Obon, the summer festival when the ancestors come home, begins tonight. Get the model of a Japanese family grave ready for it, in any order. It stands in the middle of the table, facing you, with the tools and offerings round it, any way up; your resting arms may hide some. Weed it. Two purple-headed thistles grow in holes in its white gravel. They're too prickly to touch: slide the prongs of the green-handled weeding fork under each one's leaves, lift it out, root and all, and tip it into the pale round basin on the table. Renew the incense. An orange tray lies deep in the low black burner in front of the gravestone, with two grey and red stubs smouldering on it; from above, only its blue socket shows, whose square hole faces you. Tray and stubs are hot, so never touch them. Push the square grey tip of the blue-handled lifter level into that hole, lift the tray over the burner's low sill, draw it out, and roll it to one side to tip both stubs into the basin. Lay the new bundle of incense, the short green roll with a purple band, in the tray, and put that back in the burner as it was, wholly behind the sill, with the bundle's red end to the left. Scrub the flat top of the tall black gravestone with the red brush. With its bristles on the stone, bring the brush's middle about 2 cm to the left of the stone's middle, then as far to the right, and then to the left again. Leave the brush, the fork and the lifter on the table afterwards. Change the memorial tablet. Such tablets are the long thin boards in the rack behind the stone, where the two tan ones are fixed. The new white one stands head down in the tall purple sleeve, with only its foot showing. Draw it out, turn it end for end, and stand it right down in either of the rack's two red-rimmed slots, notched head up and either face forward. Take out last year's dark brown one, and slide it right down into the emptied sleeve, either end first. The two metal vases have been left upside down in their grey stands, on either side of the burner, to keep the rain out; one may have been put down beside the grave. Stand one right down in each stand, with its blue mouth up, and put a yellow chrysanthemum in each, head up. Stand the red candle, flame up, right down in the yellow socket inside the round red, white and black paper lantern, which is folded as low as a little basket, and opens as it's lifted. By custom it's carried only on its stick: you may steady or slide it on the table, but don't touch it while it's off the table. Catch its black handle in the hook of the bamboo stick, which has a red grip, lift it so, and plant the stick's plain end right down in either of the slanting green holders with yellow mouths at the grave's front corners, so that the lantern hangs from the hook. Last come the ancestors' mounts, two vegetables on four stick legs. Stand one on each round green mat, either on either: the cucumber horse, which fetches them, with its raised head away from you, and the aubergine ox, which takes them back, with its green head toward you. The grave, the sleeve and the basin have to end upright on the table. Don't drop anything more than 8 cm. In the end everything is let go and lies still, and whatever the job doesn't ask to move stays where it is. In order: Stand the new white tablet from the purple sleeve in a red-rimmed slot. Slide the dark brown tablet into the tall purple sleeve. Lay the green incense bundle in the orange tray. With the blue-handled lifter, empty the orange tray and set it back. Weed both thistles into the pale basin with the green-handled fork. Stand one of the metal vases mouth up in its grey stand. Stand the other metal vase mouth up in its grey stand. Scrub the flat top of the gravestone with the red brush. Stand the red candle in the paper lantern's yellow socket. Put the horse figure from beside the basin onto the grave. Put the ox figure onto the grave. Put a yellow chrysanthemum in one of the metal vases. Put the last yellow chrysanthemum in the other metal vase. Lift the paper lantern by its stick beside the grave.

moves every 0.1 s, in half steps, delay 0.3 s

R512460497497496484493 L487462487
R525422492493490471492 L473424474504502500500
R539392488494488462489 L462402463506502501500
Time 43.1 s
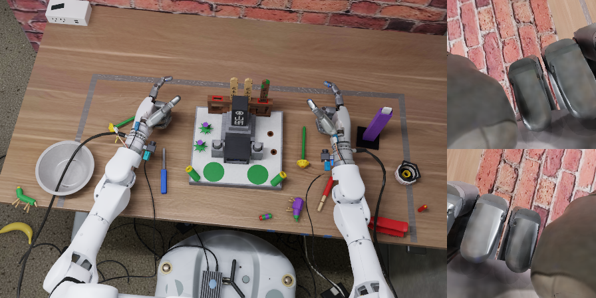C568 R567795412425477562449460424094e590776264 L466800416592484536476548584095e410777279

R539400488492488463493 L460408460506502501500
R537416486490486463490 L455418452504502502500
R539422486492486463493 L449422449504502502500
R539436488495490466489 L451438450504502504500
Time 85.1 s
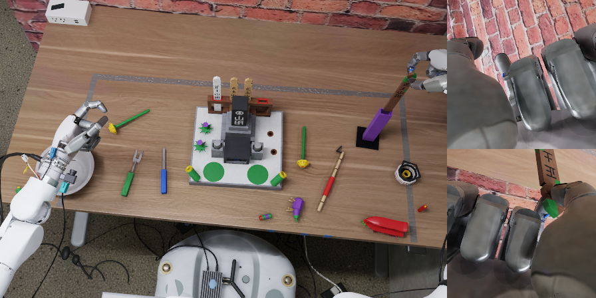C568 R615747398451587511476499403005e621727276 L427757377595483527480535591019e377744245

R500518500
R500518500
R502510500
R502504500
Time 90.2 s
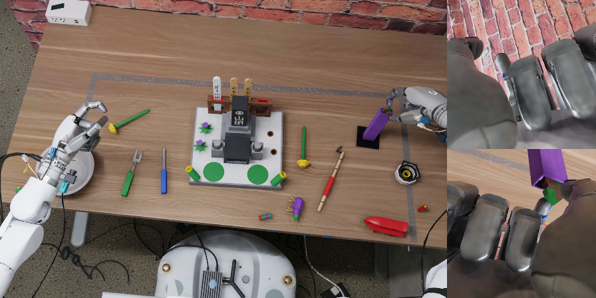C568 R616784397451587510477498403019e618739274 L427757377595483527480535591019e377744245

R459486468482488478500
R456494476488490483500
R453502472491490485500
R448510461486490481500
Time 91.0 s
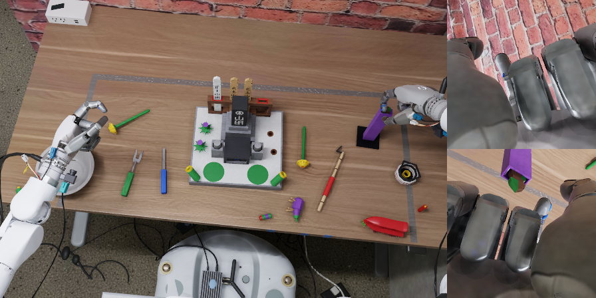C568 R606779388468594493485488402019e621734270 L427757377595483527480535591019e377744245

R453508472495490492500
R455510474497492492500
R451514467497492488500
R436518456495488486500
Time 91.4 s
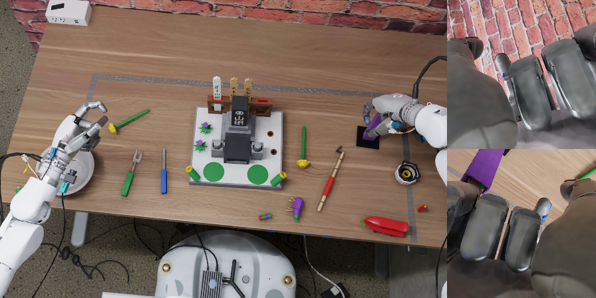C568 R595781380479597485491483402019e622734267 L427757377595483527480535591019e377744245

R457512468497492492500
R457514470497492494505e497514490
R452518464497492490505e497518490
R434522456499488490500
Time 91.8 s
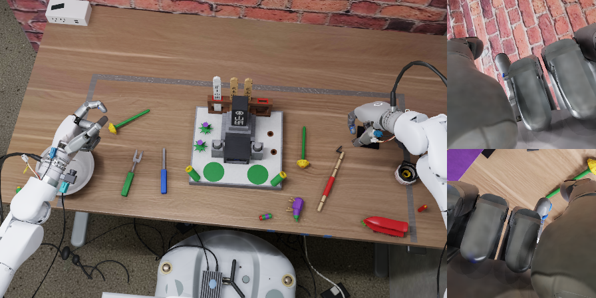C568 R586784374486597482496482402019e622735265 L427757377595483527480535591019e377744245

R453516468499492494500
R457518470500492496500
R453522466499492494500
R438528456499488492500
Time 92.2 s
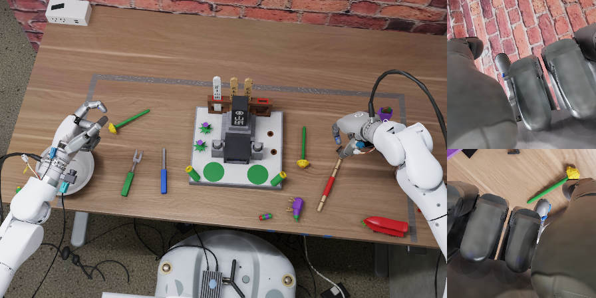C568 R576787367494598481500481402023e622737263 L427757377595483527480535591019e377744245

R457520468500492496500
R457522468502492498500
R452526464504492496500e493522489
R439532454501490494500e491528491
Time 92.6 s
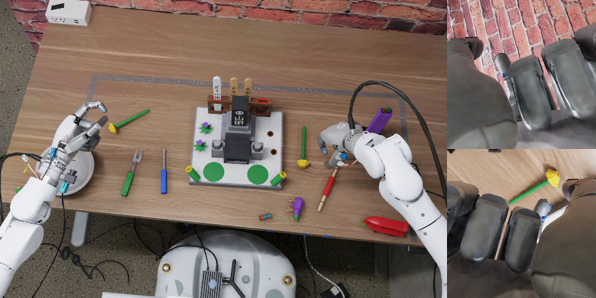C568 R567791361499598482505482402023e621739261 L427757377595483527480535591019e377744245

R453522468500494498500
R455524470502492500500
R453530468504492500500
R441542453502490500500
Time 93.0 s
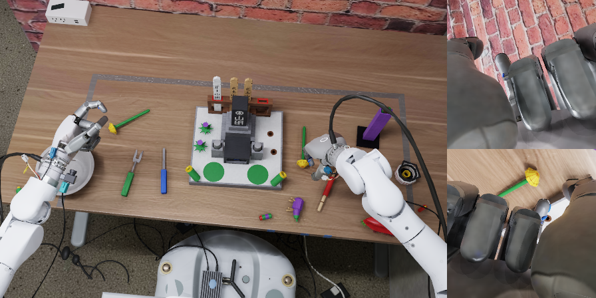C568 R559796355503598483509483402023e621741260 L427757377595483527480535591019e377744245

R459528466500494500500
R459530468502494502500
R455536470506492501500
R442548455504490502500
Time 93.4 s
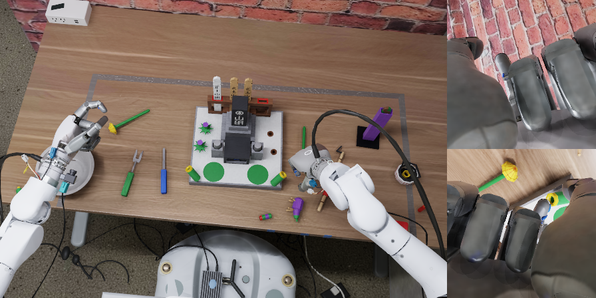C568 R551802349504599485514485402023e620745258 L427757377595483527480535591019e377744245

R461534466500494502500
R461536468502494504500
R459542472506494503500
R452552460505494506500e483536467
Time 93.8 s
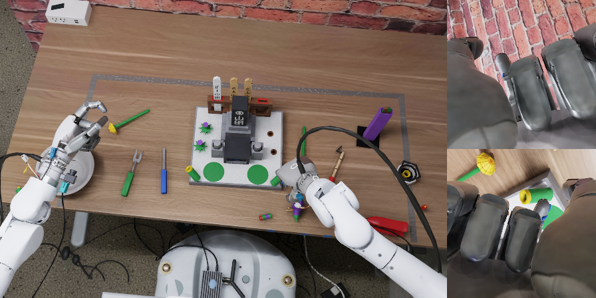C568 R543808344505599489518489402023e618749255 L427757377595483527480535591019e377744245

R465538469503496506500e486528475
R471534473500496504500
R476532480502496504500
R478532482
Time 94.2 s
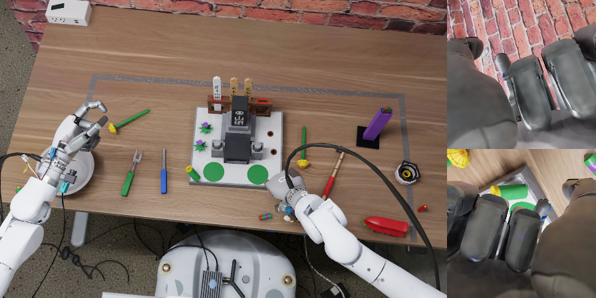C568 R536816339503600495522495403023e616753251 L427757377595483527480535591019e377744245

R484528483502498502500
R487522487
R489518489500498504500
R491514493
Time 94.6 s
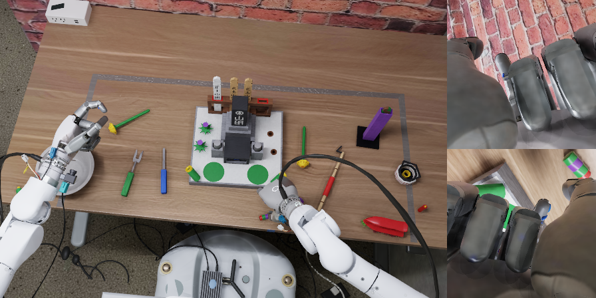C568 R532821336501600498524498403023e615756247 L427757377595483527480535591019e377744245

R493514493
R493514493502500500500
R491514493
R493510493
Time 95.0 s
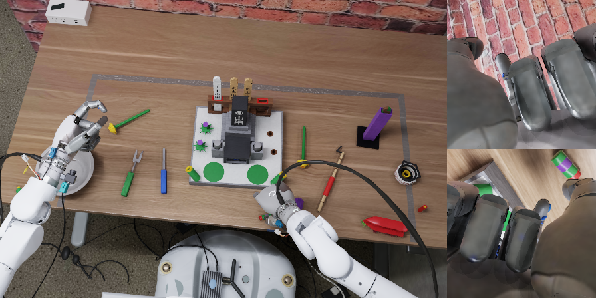C568 R531824335500600498525498403023e614757246 L427757377595483527480535591019e377744245

R498504498
hold
hold
hold
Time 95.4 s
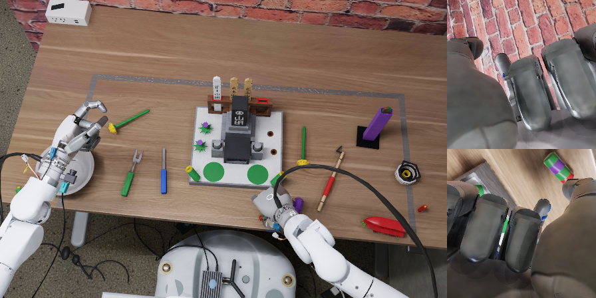C568 R530825334500600499526499403023e613758245 L427757377595483527480535591019e377744245

hold
R500516502500502502500
R502530502
R504540496500504500500
R502538496
R497530494498502502500
R500524498
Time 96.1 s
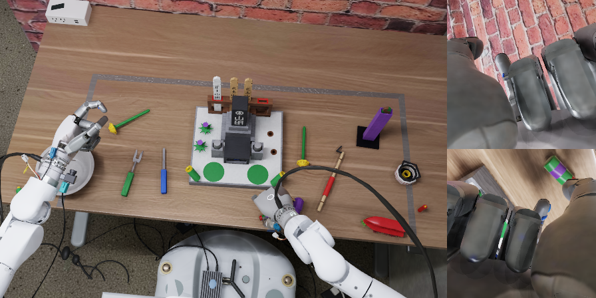C568 R530831335499600500524500403023e612759244 L427757377595483527480535591019e377744245

R498518498
R498514496
R498506498500500500495
R498504498500500500495
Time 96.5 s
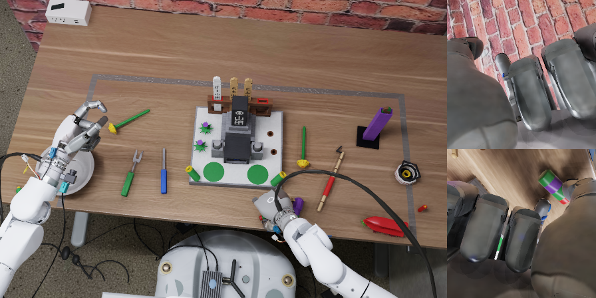C568 R531835335498600499523500403023e611761243 L427757377595483527480535591019e377744245

R498502498500500500493
R500502498500500500493
R500502498500500500494
R500500498500500500495
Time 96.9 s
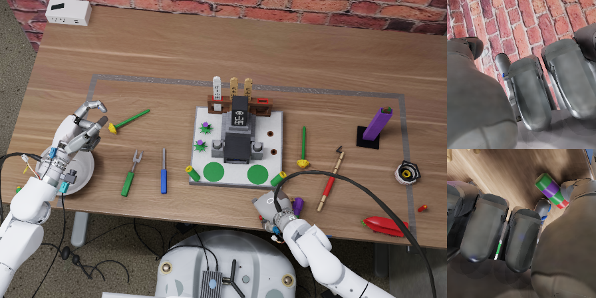C568 R530835335498600500523500403018e611761243 L427757377595483527480535591019e377744245

R500500498500500500495
R500500500500500500495
R500500500500500500495
R500500500500500500495
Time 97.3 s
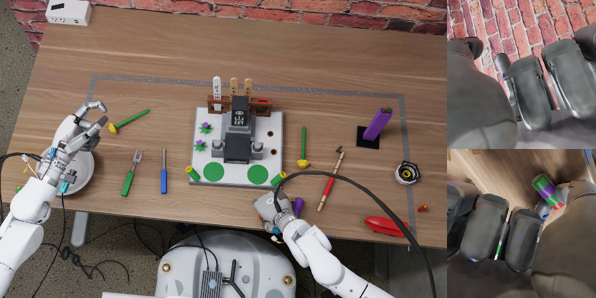C568 R530836335498600500523500403012e611761243 L427757377595483527480535591019e377744245

R500484500500500500507
R500468500
R498448502
R498438502
R498456504
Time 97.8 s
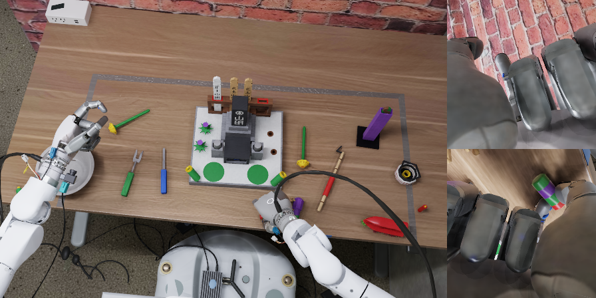C568 R530832334498600499522499403012e612760243 L427757377595483527480535591019e377744245

R498480504
hold
hold
hold
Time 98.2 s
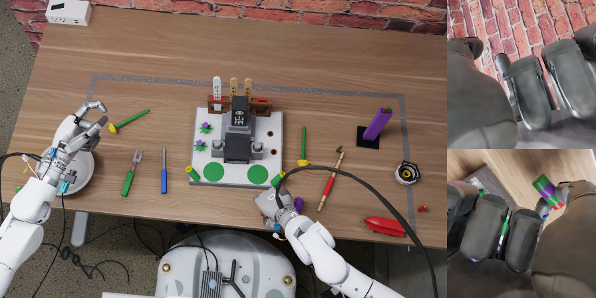C568 R530826335498600499522500403011e614757244 L427757377595483527480535591019e377743244

R504468502496502504500 L501496492503504510500
R509438505493502507500 L502490482504506518500
R513420515497502508500 L502484478504508524500
R509444515 L502490484503506516500
R513446513498502504500 L502490484503506516500
R511438505493502509500 L504492480504508520500
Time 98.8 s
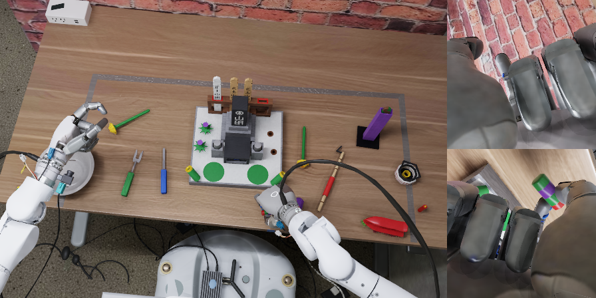C568 R532816335493600495521496402011e616753246 L428756374597493523480531593019e376740243

R516420517497504508500e510478499 L504486478504510524500
R513446515e499498494 L503490486503506516500
R509448509497502508500 L503490486503506516500
R511438505491502513500 L506492481504508520500
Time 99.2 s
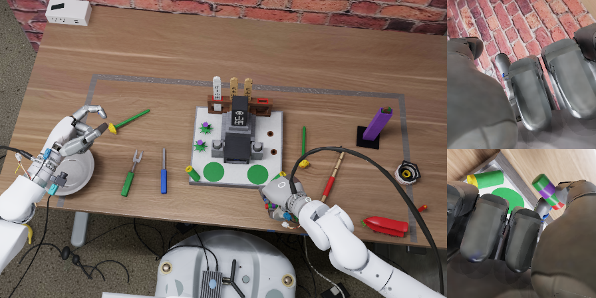C568 R534804336488599491519494402011e619747247 L429754370598505518481525595019e375736241

R522424518495504511500 L504486480506510524500
R518450516498504504500e496510498 L501490486505506516500
R515450515497504508500e492518499 L501490488505506516500
R513438513493504515500 L506494481506508520500
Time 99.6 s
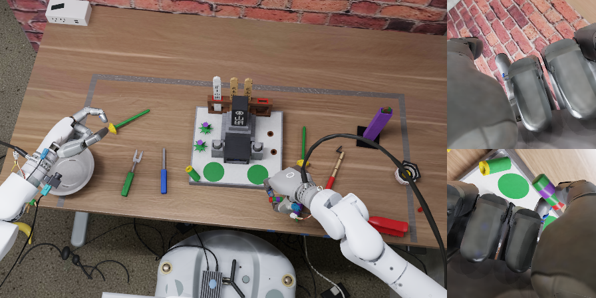C568 R536793337481597486519490402011e619747246 L430753367598518513484520597019e374733239

R524422524495508515500 L506488479506508522500
R518448518499506508500 L503492488503504514500
R520448520499506510500 L503492488505506516500
R522440516493506515500e509482507 L506494483508508519500
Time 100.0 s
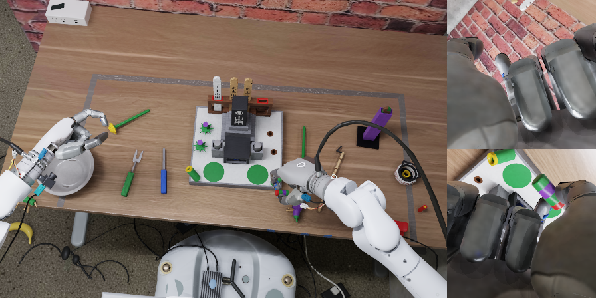C568 R538782339473595482517486402011e619747247 L431751364595529509486515598019e374731237

R528426523494508517500e511474509 L506490481508508521500
R524450520499506510500 L505492487505506514500
R526452522497508512500 L503492490505506516500
R526442518494508519500e506484503 L506496483508508521500
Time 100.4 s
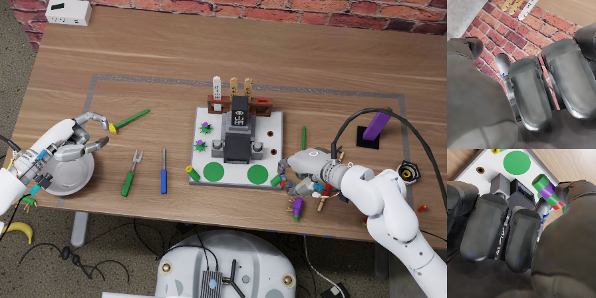C568 R541772340464591478516483403011e620746248 L432751361592540506489509599019e373729236

R535430527494512521500e510476503 L508492481510510523500
R541434528494514523500 L508494481512512525505
R541438528492514525500 L510494481513512527505
R534448525494512523500e504488498 L509492485510508521500
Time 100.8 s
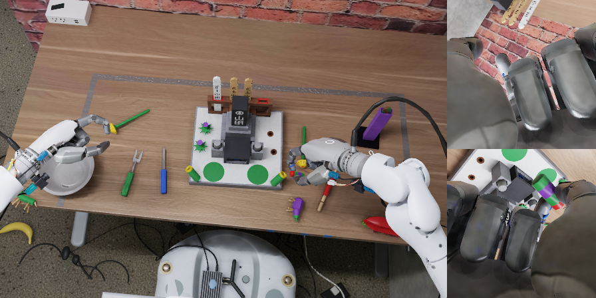C568 R546760344450584477512480403011e621744250 L433750357584553503495502600020e373728235

R539450526496514524500e505488491 L510494483512510523500
R547452528495516529500 L512500479515514529500
R549458532493520535500 L516500476517516531500
R547462532495520535500 L516500478519516532500e502508498
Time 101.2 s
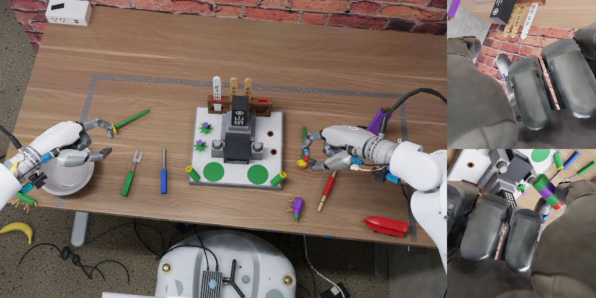C568 R552750348437574478508478403011e621743250 L434750354576565502501495600023e373727234

R547470530497520534500e492520483 L516504480521516532500e502510500
R547478530497522534500e492520477 L516502482521516530500
R547494526495522535500 L517506484521516530500
R544500524497522534500 L517510484521518530500
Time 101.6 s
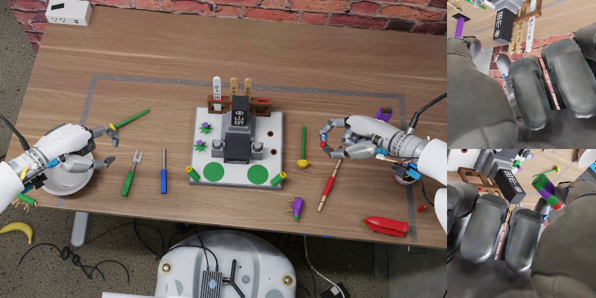C568 R562742354417554486500475403011e619748247 L438752349557582504517483597023e373727234

R542506524499524534500 L519512486521518528500
R540508524499524534500 L519514488523518528500
R538516521499524534500 L521518488523518528500
R536520521501524534500 L519522488523518528500
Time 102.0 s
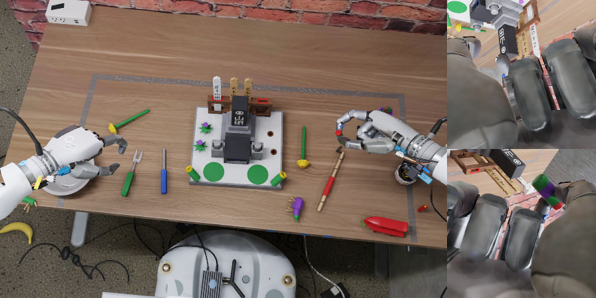C568 R570741359406533499491474404011e614755243 L440756346539592511532475591023e373728234

R534526519501524534500 L519526490523518526505
R534530519501524532500 L521530492523520526505
R532534517503526532500 L521534492523520526500
R528536515505526532500 L522538494523520526500
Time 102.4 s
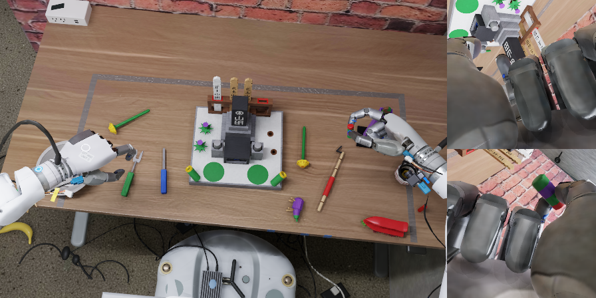C568 R577745363402511516482471406011e606765238 L443761345521595523549470582026e374729234

R523542512505526532500 L522542494522520524500e507530505
R521542512505524532500 L522544496522520524500e509532505
R519546510505526532500 L524546498522522522500
R519548512505526530500 L524550498522522522500
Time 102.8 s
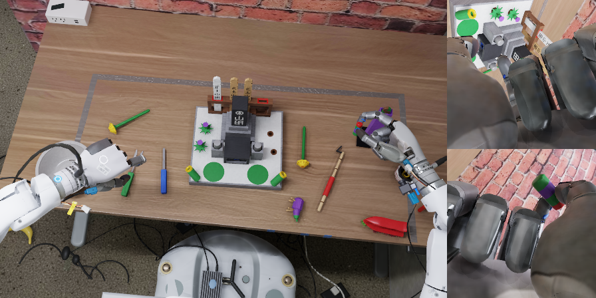C568 R583751367406489533471470409011e594775233 L445770344506593536565469569027e374733235

R509534505502516518500e458518484 L522556500522522522500
R502516502501504508500 L524560500522522522500
L524564502522522522500
L524568502522522522500
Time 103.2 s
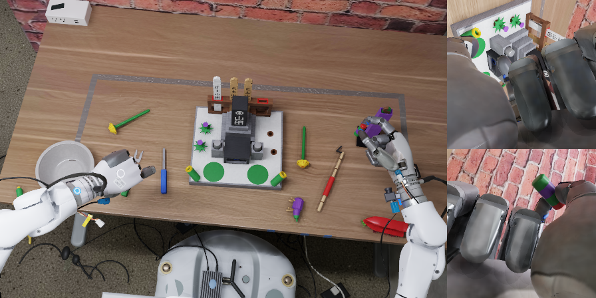C568 R585758369414475545464467413011e585780230 L448779345498587550578471555027e376737236

L524570504522520520500
L524572504520520518500
L520550500511514511500
L518552500511514511500e505514508
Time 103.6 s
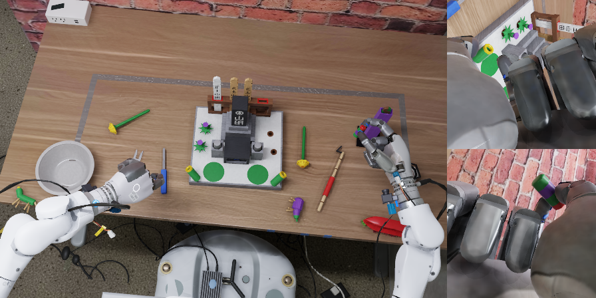C568 R585759369415474545464467413011e584781230 L451794347491574566590478537027e377742236

L513562511518516516500e503514512
L514558503511514511500
L514558503509514511500
L511562511513516515500
